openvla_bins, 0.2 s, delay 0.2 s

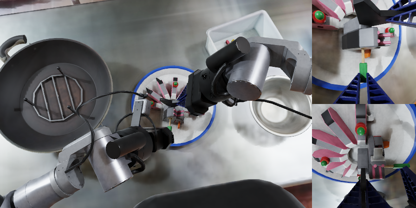R 69 -5 771, -37 25 90, -11 95 -31, 8. L 33 85 783, 49 -14 86, 86 -6 -50, 12. Camera 838, 0 -31 -95

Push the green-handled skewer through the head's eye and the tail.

128 128 128 128 128 128 0 129 126 129 128 128 128 0
